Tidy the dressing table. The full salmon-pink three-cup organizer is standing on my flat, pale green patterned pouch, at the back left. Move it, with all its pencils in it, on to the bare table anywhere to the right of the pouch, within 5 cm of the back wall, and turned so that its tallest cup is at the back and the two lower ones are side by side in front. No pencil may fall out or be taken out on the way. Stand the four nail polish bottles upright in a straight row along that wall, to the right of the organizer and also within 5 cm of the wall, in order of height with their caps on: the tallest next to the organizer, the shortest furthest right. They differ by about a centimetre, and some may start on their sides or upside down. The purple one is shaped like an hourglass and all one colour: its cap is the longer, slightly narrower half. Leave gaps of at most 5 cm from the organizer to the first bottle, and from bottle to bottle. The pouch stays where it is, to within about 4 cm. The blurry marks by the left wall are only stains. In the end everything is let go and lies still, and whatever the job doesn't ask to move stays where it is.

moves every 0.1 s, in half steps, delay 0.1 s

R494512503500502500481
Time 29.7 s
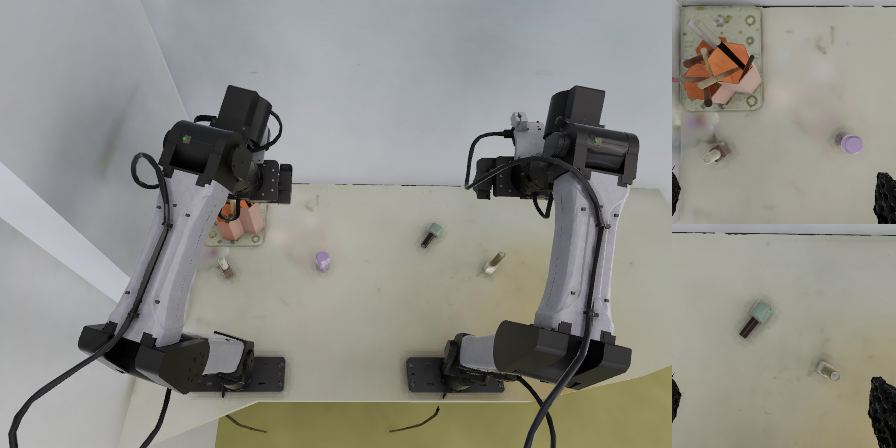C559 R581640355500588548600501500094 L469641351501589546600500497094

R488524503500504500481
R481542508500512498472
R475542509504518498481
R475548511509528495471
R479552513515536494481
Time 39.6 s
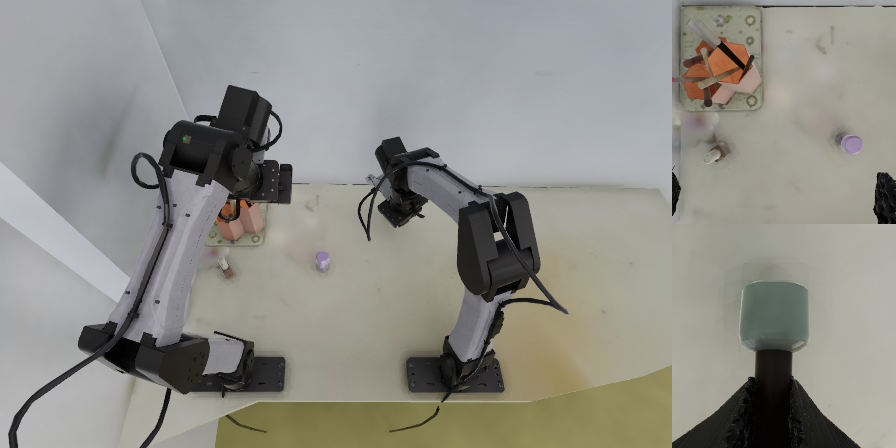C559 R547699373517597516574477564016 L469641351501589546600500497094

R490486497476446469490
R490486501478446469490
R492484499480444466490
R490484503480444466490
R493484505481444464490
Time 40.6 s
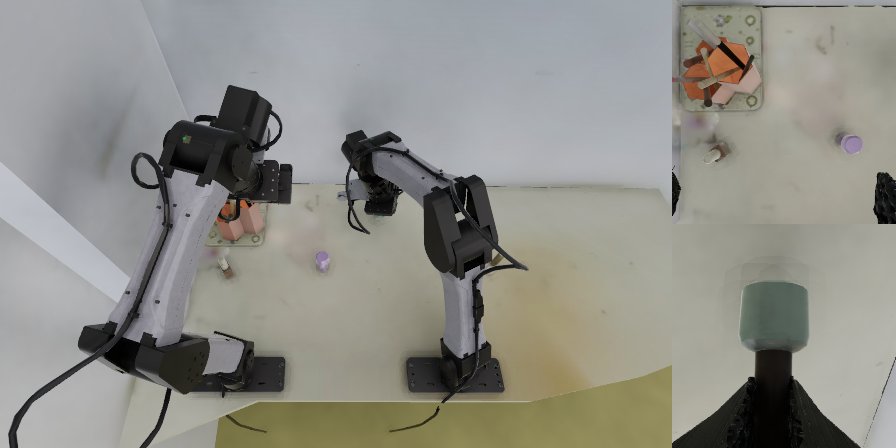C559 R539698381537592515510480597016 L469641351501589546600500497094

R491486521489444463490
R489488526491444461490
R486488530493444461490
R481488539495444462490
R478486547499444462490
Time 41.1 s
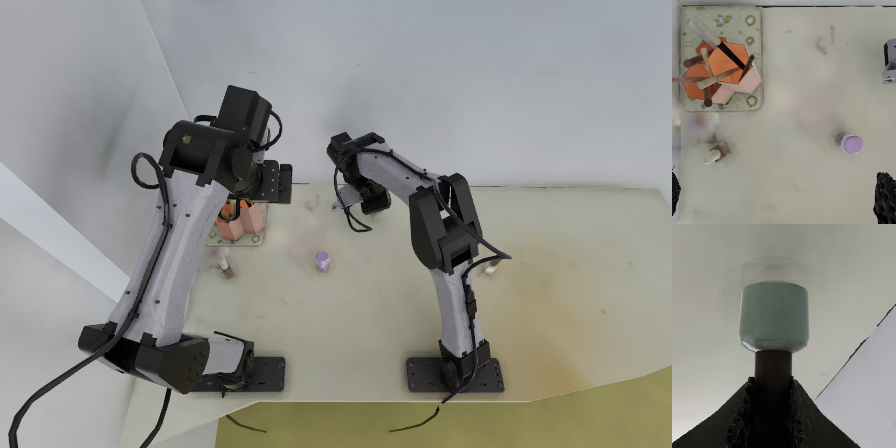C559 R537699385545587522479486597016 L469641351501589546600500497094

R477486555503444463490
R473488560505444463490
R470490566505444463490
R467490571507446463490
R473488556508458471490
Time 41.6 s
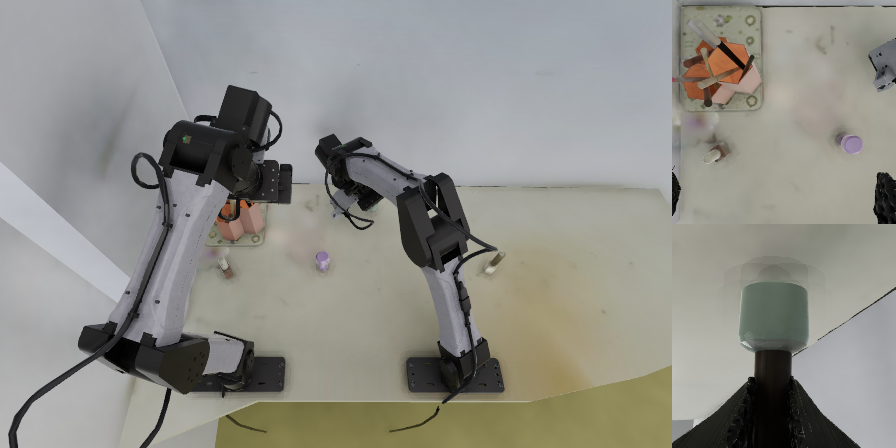C559 R533701396549578538445494583016 L469641351501589546600500497094

R474488552509466475490
R476488545507472477490
R475494543505474477490
R476496537505478479490
R481490527506484483490
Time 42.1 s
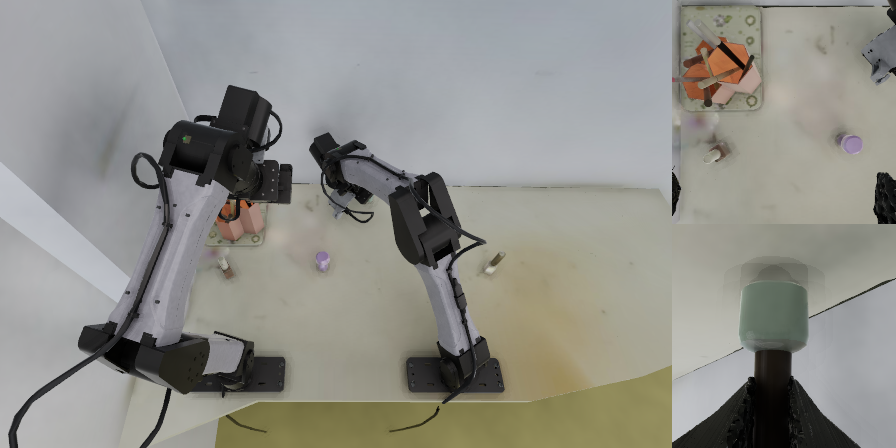C559 R530702402549574545433499575016 L469641351501589546600500497094

R484490518506490487490
R486494514507494491490
R483500512507494493490
R485504510507496493490
R485508508507496493490
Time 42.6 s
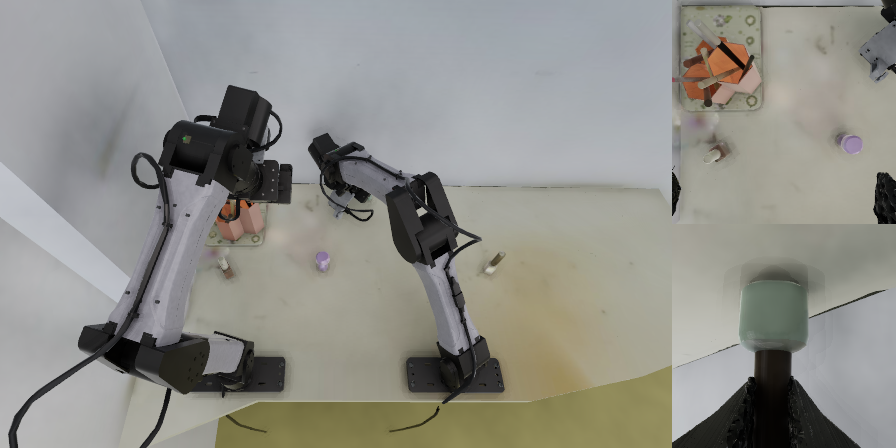C559 R529703404549573548431499572016 L469641351501589546600500497094

R488508503505496491490
R490506501503496492490
R492504497503498490490
R493504495503498490490
R493504495503498490490
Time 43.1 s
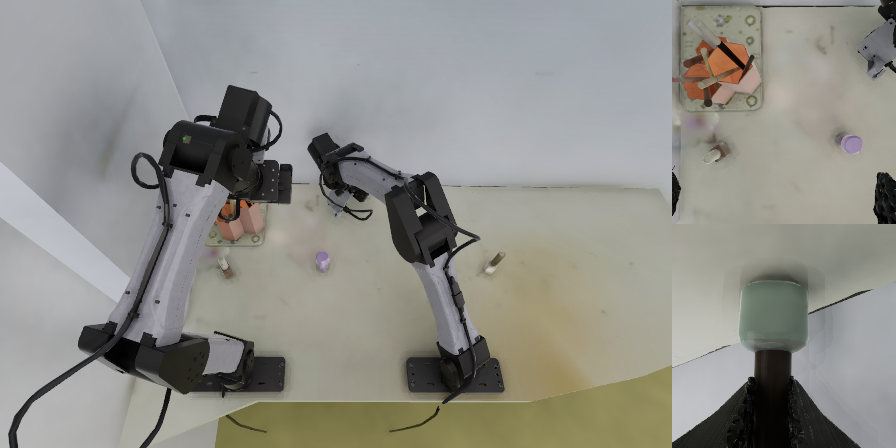C559 R529704405548573549430498572016 L469641351501589546600500497094

R493504495503498492490
R496504497501498492490
R500504498501500494490
R504502498
R504502498
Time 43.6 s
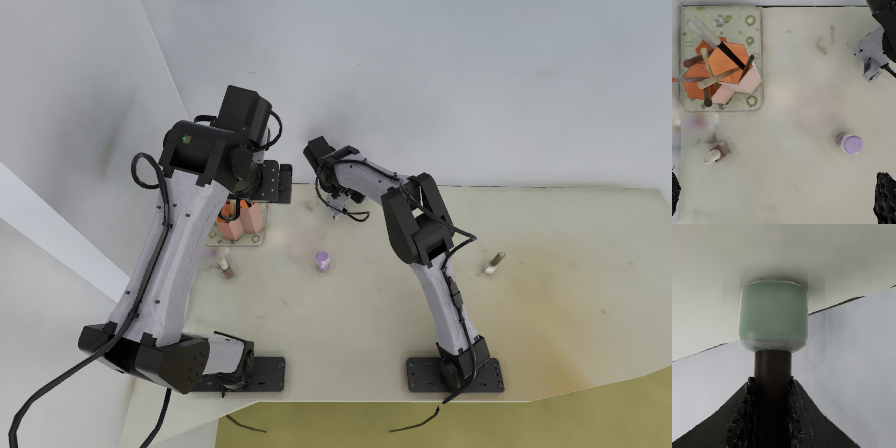C559 R528704405550570551429499571016 L469641351501589546600500497094

hold
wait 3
R502502498498500500518
R500502498498500500518
R500502500498500500516
hold
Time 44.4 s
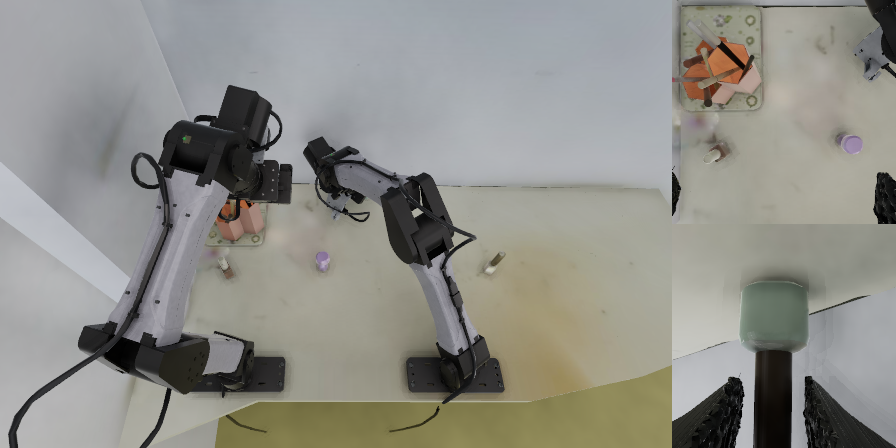C559 R528704405551570551429500571033 L469641351501589546600500497094

hold
hold
R493488495 L493492493502500500500
R487476490 L488486485504502499500
R479462480 L479476474510504499500
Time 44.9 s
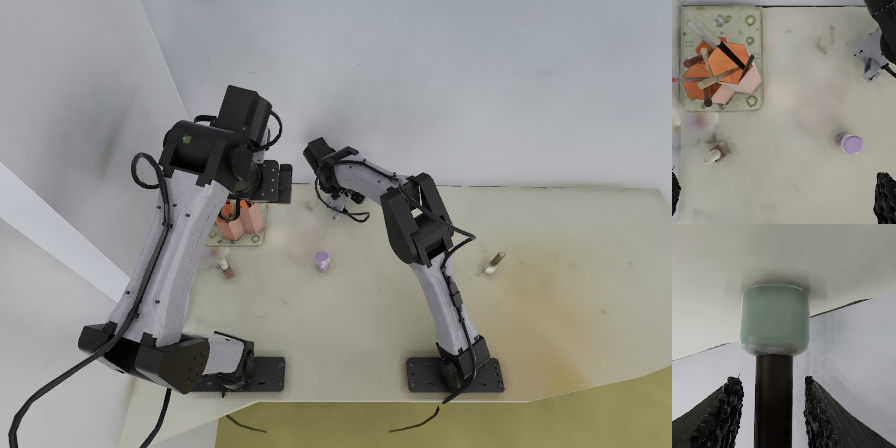C559 R528704404551570550429501571033 L468640351501589546600500497094

R473444475 L471466463518506498500
R463434460501502506500 L459456451524506497500
R459430445499504508500 L457454447528506496500
R457434429495506511500 L457452449530506496500
R457436417492506513500 L460454453528508498500
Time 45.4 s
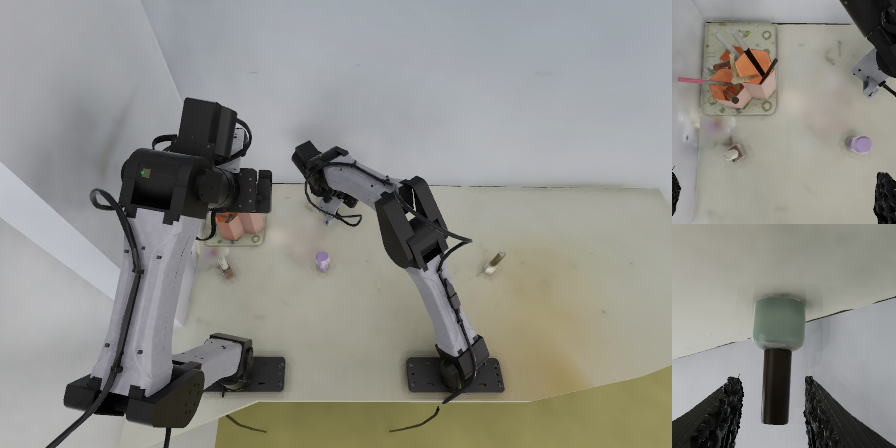C559 R521701397551571548429504570033 L459633342501582558600499499094

R459436418492506517500 L467454460528508498500
R461436414490504519500 L477454461526508501500
R461438412491504521500 L485454458527510503500
R462444408489504522500 L489452457529510502500
R465454400486504518500 L495454460525508503500
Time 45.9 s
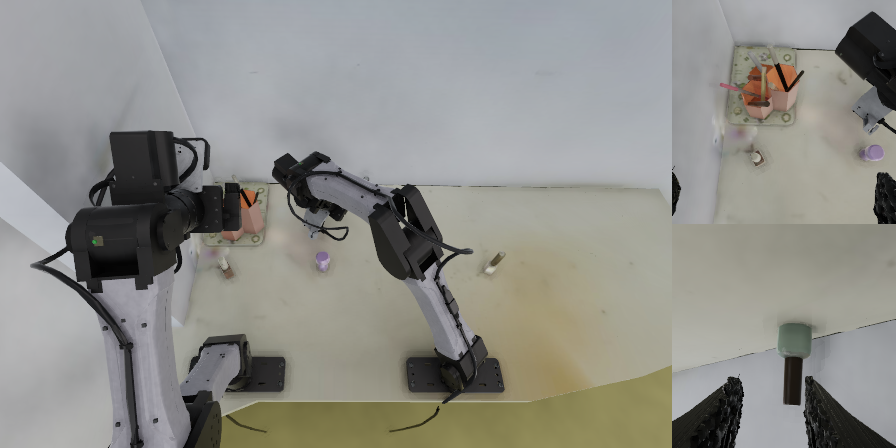C559 R512697383547577544428504569033 L450625334498572570600499503094

R469462395484504516500 L508458469521512503500
R473468395484504514500 L517460474518514502500
R475470394484504514500 L516474484512512500500
R476468394486504514500 L514482486508508499500
R476468394486504514500 L519486490506510499500
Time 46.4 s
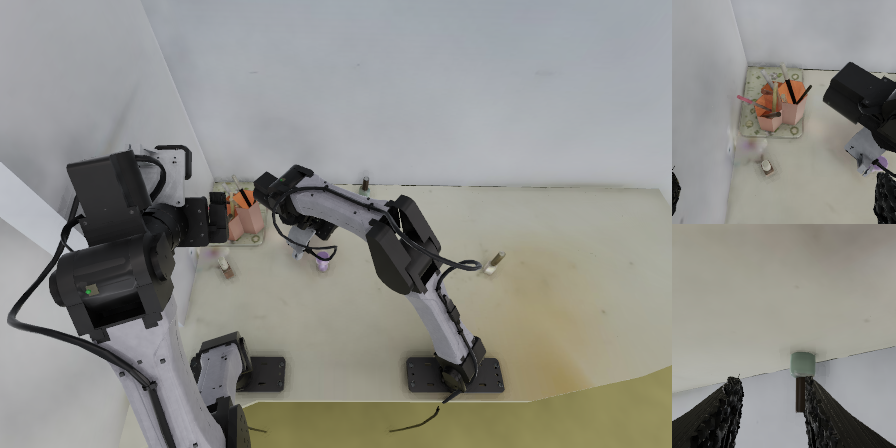C559 R503696365542582539426506567033 L449620329498565576600501503094

R476470402488506516511 L515486490506508499500
R479472412490508515511 L513486492506508501500
R484476425492508515506 L513488492506508501500
R492476435492508513500 L511488495506506501500
R495474446494508513500 L507492495
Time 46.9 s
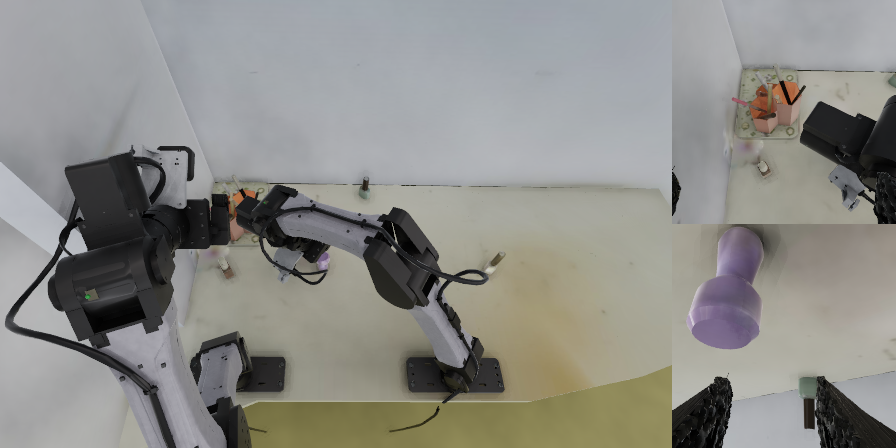C559 R497696353538585536426504567044 L451619328500563577600501499094

R498474454495508511508 L502496500
R501476460495508511508
R501478462495506511505
R501478464495506511500
R498478466498506512500
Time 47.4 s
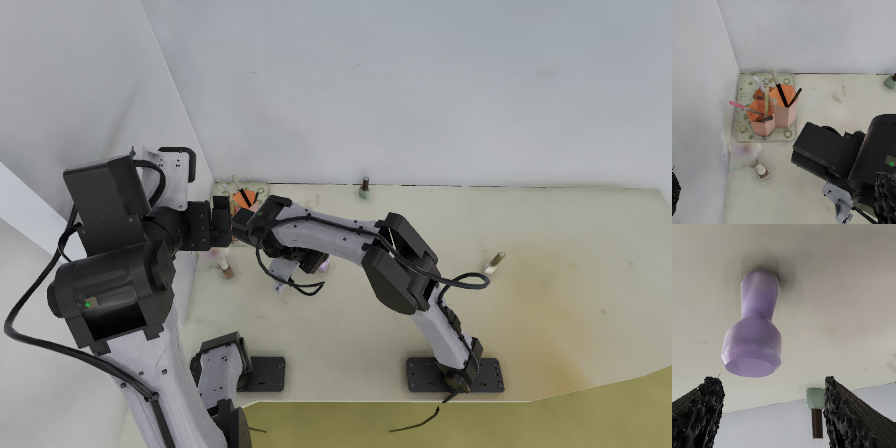C559 R496698348538586535428504569052 L451618328501563578600501499094

R494478469498506512500
R494476472498506512500
R496474480498504512500
R498474484498504512500
R498474484498504512500
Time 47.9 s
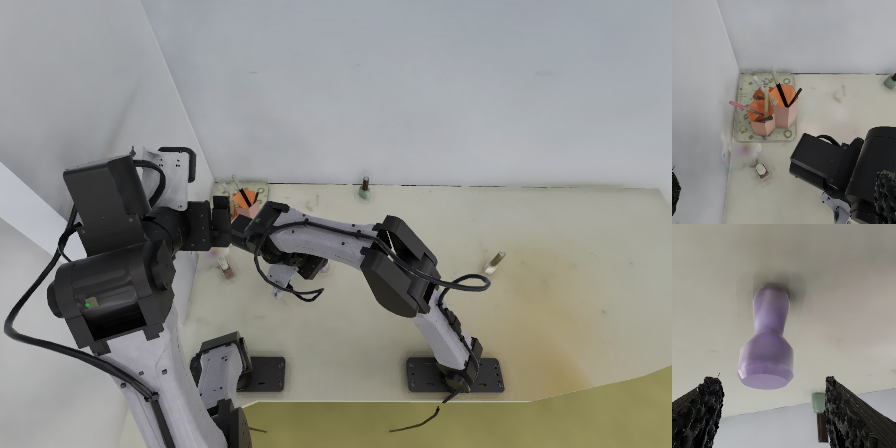C559 R496698346538586534428504569052 L451618328501563578600501499094

R498474484498504512500
R496472486498504512500
R497474488499502510500
R499484492499502506500
R501496494
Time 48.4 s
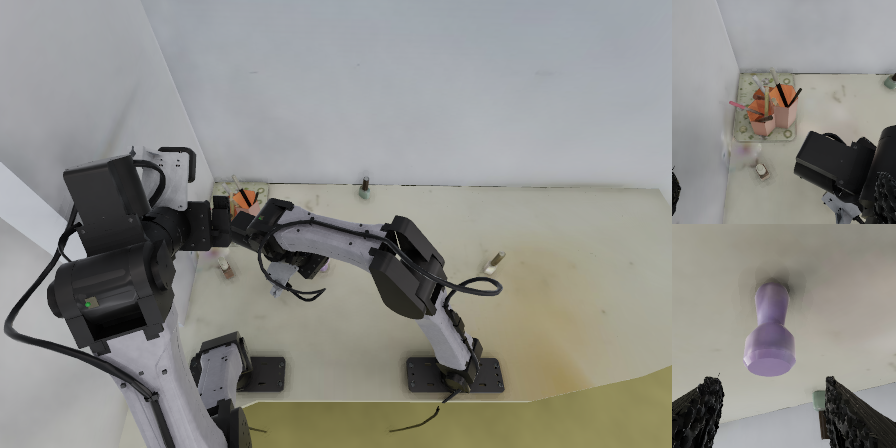C559 R495695345533588534429499570052 L451618328501563578600501499094

R503504496
R504504498
R504504498
R504504499
R504504499
R504504499
R504504499
R504504499
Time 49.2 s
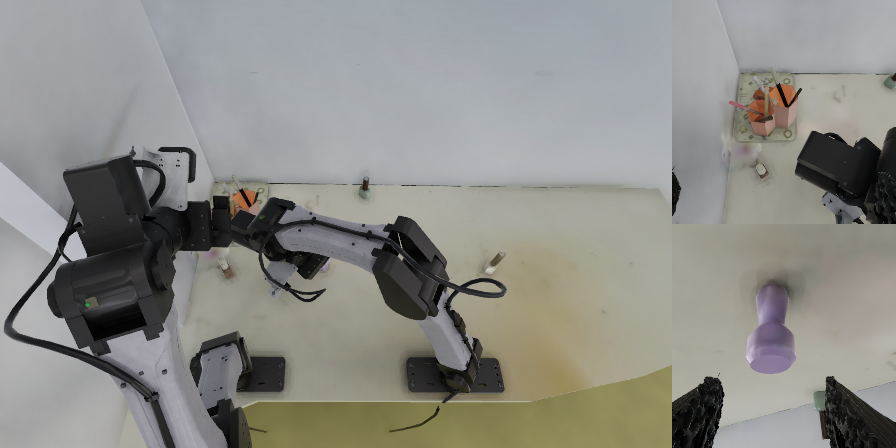C559 R495695345532589533429499571052 L451618328501563578600501499094

R504504499
R502504500
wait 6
R509522507
R516536512
R512536517
R501530524503498506500
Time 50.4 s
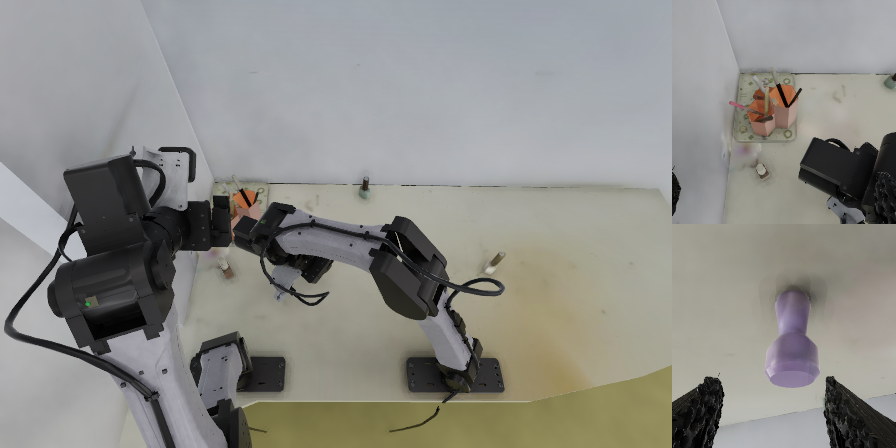C559 R499699343537588531429505571052 L451618328501563578600501499094

R496524531505500509500
R500526532505500507500
R500522532505500507500
R496516529505500507500
R494514529505500507500
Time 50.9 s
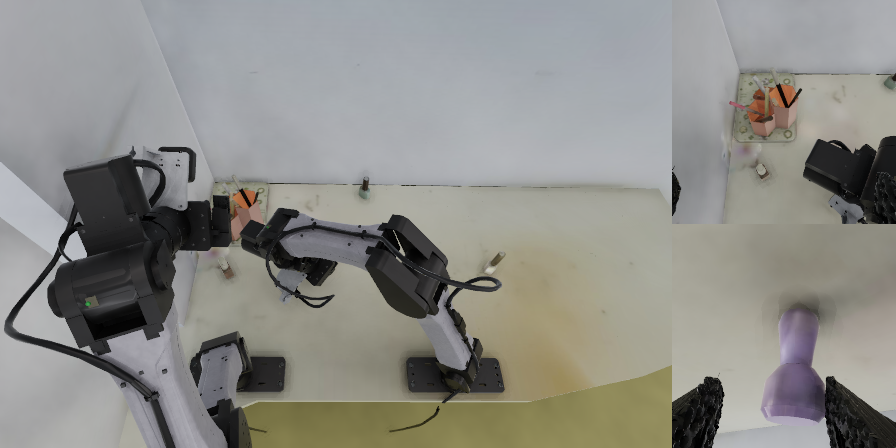C559 R500704345536588531429504571052 L451618328501563578600501499094

R496516529505500507500
R499518526505500505500
R499520526
R497514525503498506500
R495510525505498505500
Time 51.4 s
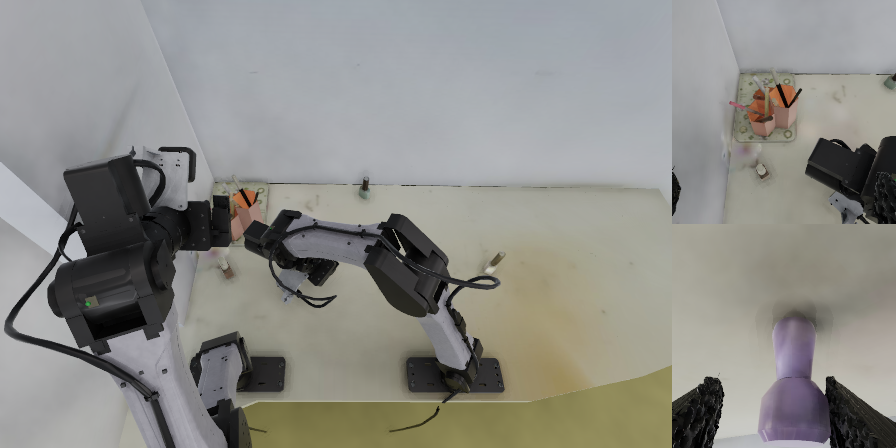C559 R500706345535588532429503571052 L451618328501563578600501499094

R495506523
R495504523
R495502523
R495502521
R496502519
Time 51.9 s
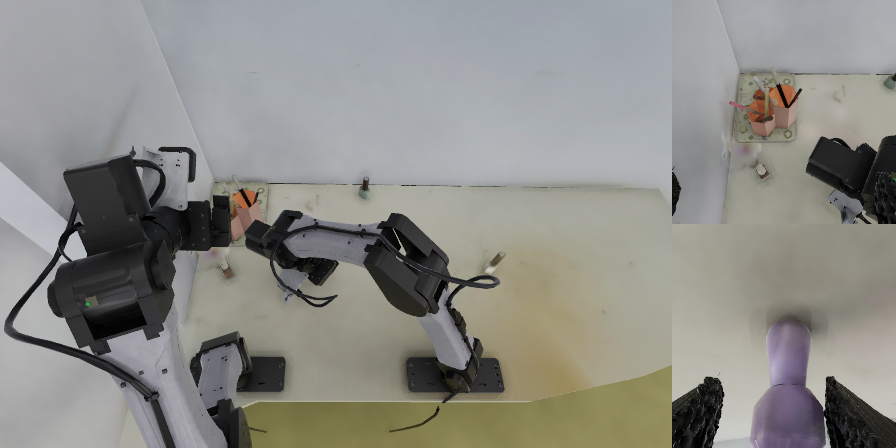C559 R500707347534588532429502570052 L451618328501563578600501499094

R498500512
R499500508
R501500504
hold
hold
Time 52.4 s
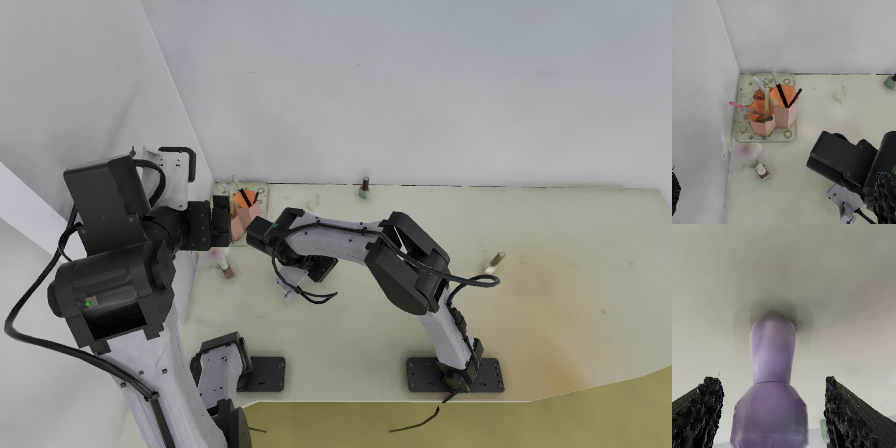C559 R499707348533588533429500570052 L451618328501563578600501499094

hold
hold
R502500500498502498460
R502500500498502498460
R500500498498502500467
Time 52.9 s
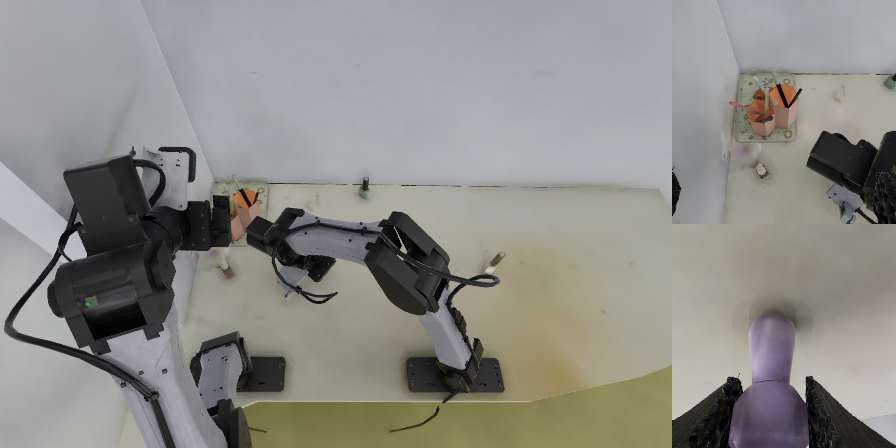C559 R500707348533588534429500570031 L451618328501563578600501499094

R500500498498502500470
R500500498498502500470
R500500498498500500470
R500486498
R500472498
R502470498495504507490
R502470500492504513490
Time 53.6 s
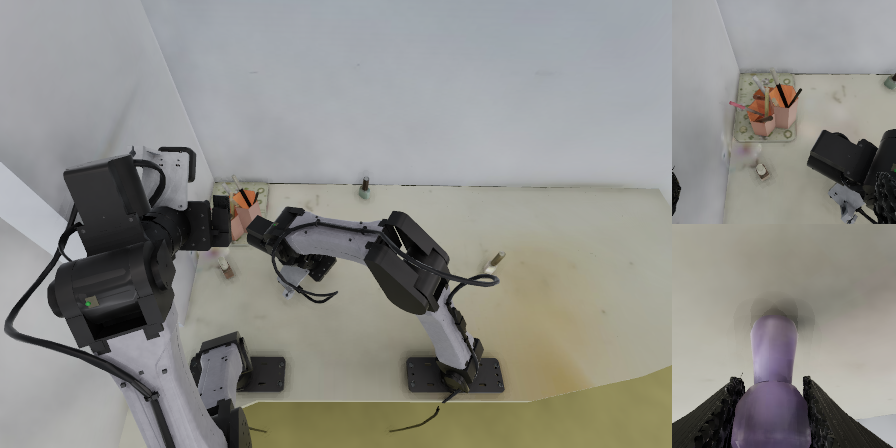C559 R500706349534588533429501571031 L451618328501563578600501499094

R506474497485508522490
R505472495482508531490
R503470492477510541490
R498468488476510549490
R491470491475510556490
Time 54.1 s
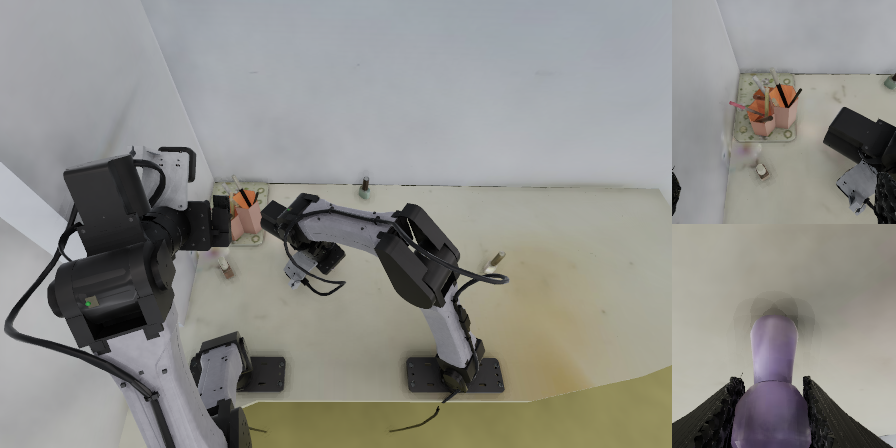C559 R506706350528594519436503577031 L451618328501563578600501499094

R485474490475510558490
R479476491475508560490
R474476489476508562490
R470472490478508563490
R466470490478508565490
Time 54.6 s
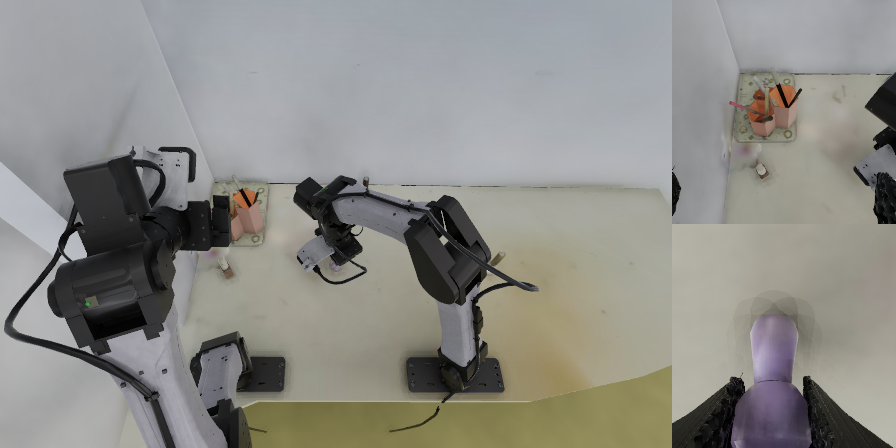C559 R510707350505600499446503584031 L451618328501563578600501499094

R465466490478508567490
R463464491480506567490
R463462491481506569490
R461458491483506569490
R461456493485506570490
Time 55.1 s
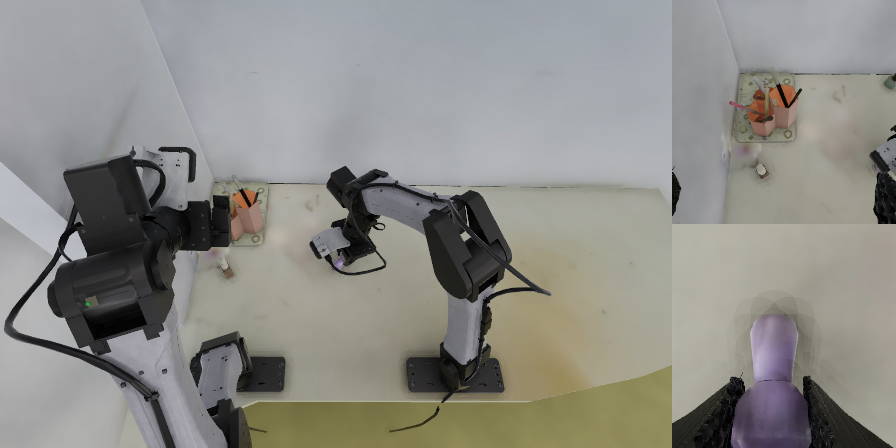C559 R512708349474595482457505590031 L451618328501563578600501499094

R463454495487508570490
R463452497487508570490
R466452500489508572490
R464452503489508572490
R468456500489508572490
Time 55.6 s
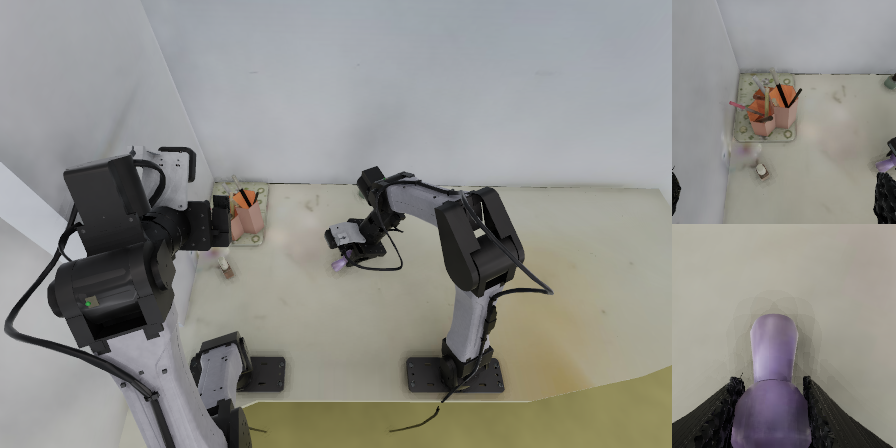C559 R512708348448582475465506593031 L451618328501563578600501499094

R468460502491508574490
R472468500489508572490
R474476501489508572490
R476478503491510572490
R478486503499506557490
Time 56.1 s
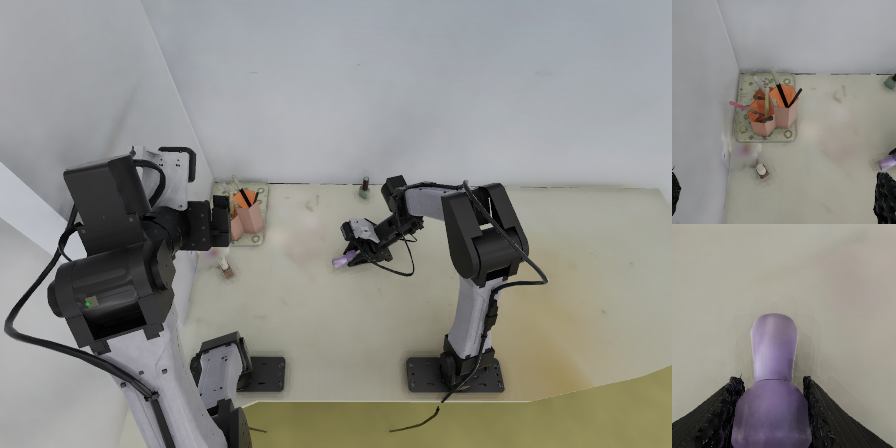C559 R513709349424559474473508596031 L451618328501563578600501499094

R480488504505502540490
R483490506509500527490
R485490506511498521490
R488492502508500517490
R490490499506500517490
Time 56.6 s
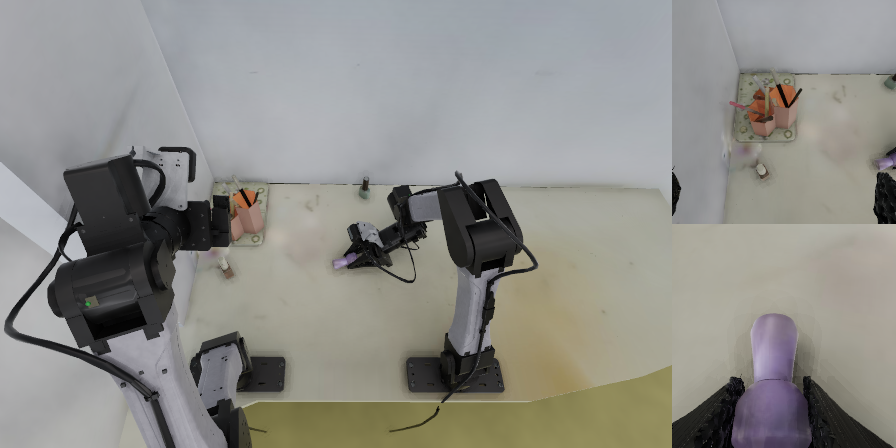C559 R513712349419553475474505596031 L451618328501563578600501499094

R490490499506500515490
R492492501505498511490
R492496499505498509490
R492498499505498507490
R492498499505498507490
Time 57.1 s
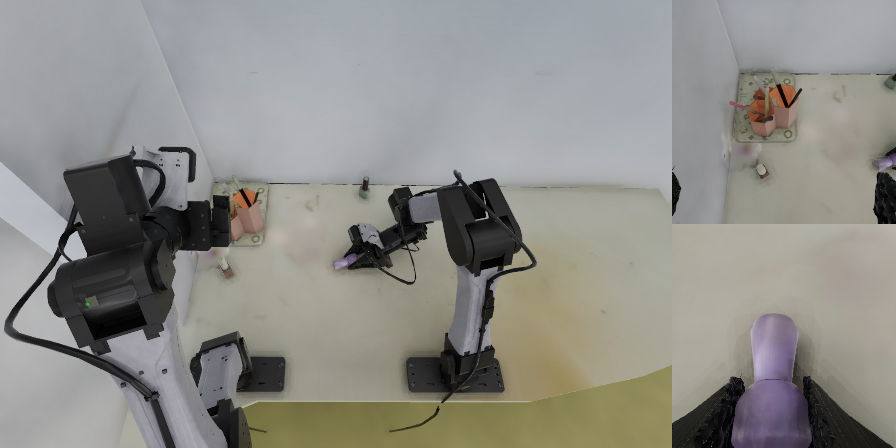C559 R513713349419553476474505597031 L451618328501563578600501499094

R492498499505498507490
R492498499505498507490
R492498499505498507490
R494498499505498507490
R494498499505498507490
R496498499505498505490
R496498497
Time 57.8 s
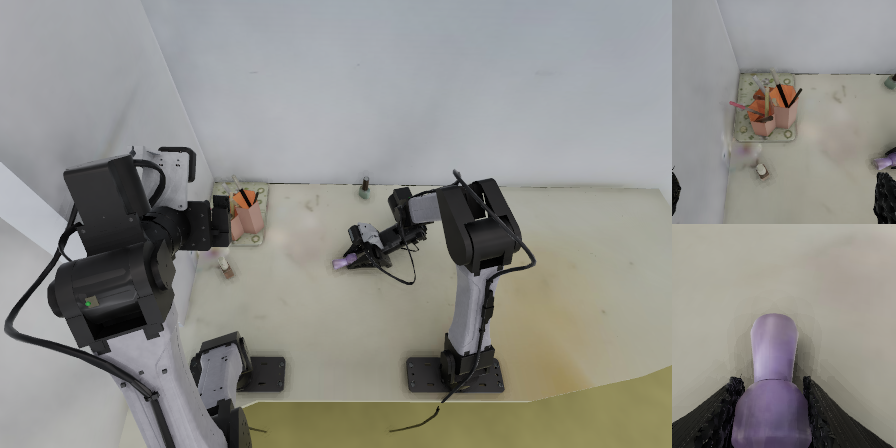C559 R512713350417551476474502596031 L451618328501563578600501499094

R498498496
hold
hold
hold
R500498498500500498519
R500500498498500498519
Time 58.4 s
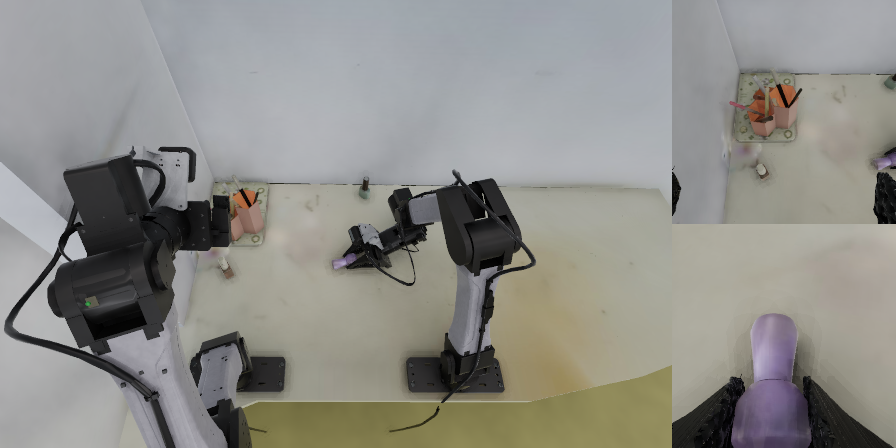C559 R512713350417550477474501596031 L451618328501563578600501499094

R500500498498500498517
R500496502
R500496502
R500496502
R508488503
R517482504
R525470507
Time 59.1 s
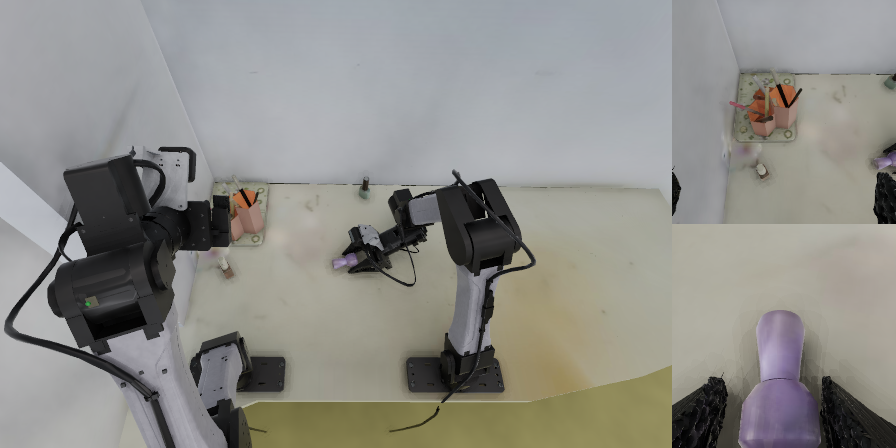C559 R513713348417551475473503596048 L451618328501563578600501499094

R536460516500502500500
R535450518503502494500
R530444512506500485500
R513446506512498470500
R501448508519498459500
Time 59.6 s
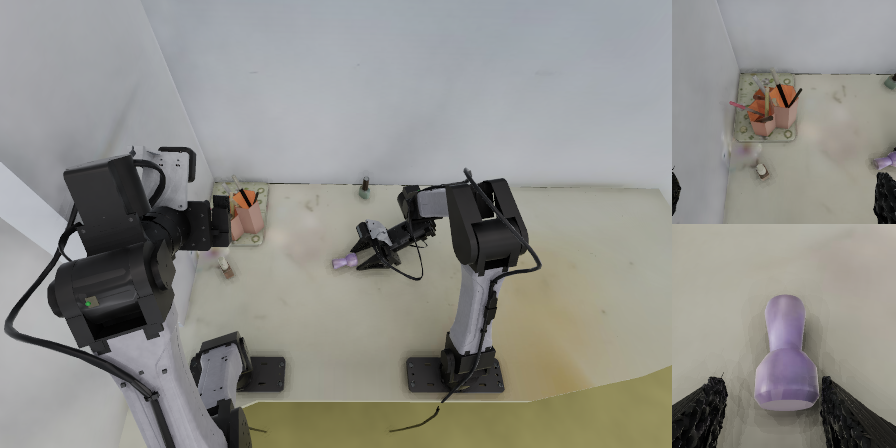C559 R518708350422558477474504596048 L451618328501563578600501499094

R493458509522500451500
R485468506520502447500
R489476509517506443500
R492478515519508443500
R496478517521510443500
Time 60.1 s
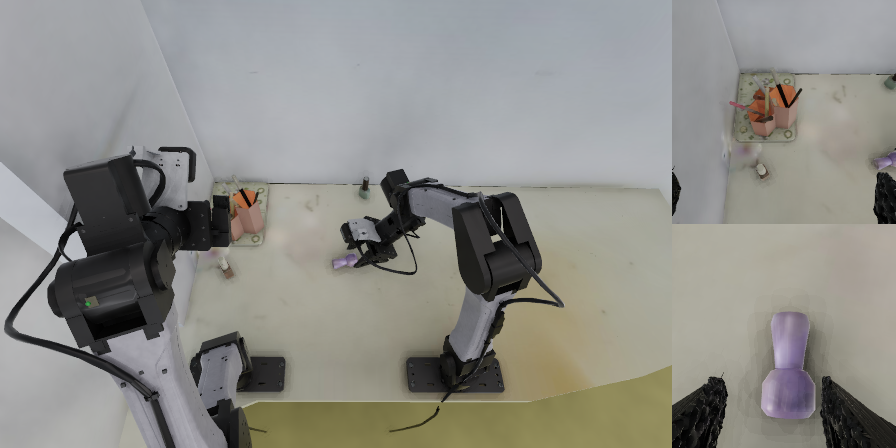C559 R515705349445582481470502595048 L451618328501563578600501499094

R498476514521510443500
R502474512523510443500
R504472514523510443500
R508472513523510443500
R510472515523510443500
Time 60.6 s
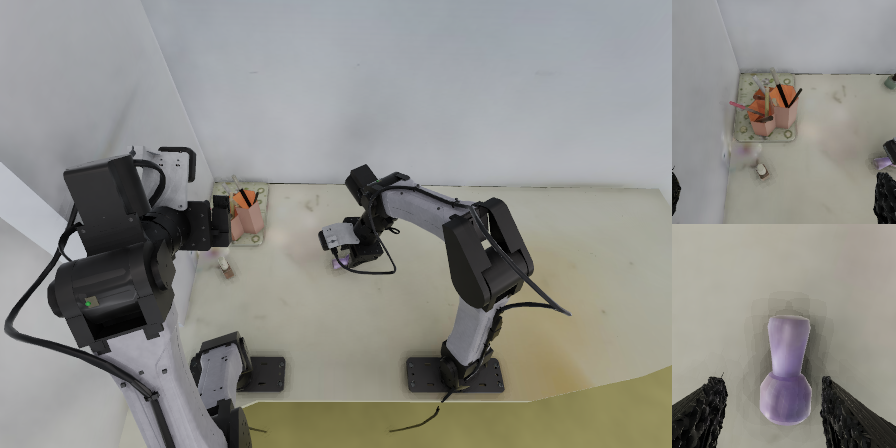C559 R512704348473596490470502595048 L451618328501563578600501499094

R512478513523510441500
R513488510520510439500
R515492508518510437500
R517488508520510437500
R515484510520510439500
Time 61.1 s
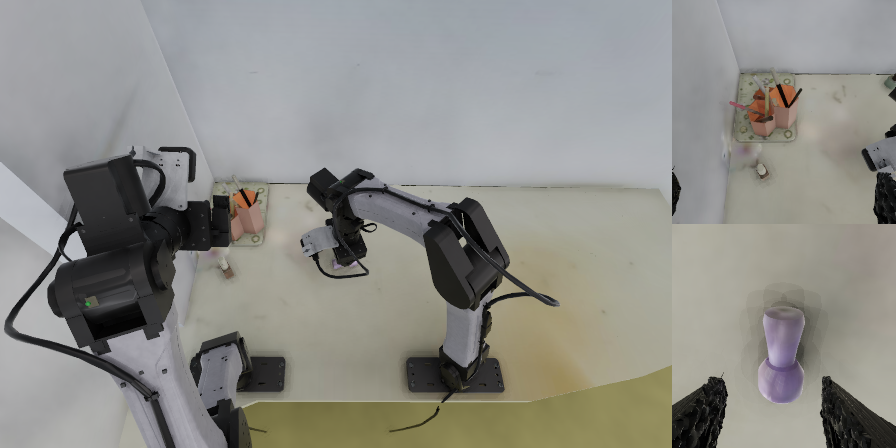C559 R510702349509600501471502596048 L451618328501563578600501499094

R515484508520508439500
R517490508517508445500
R521494507516510454500
R525492507512508466500
R521486507511506478500
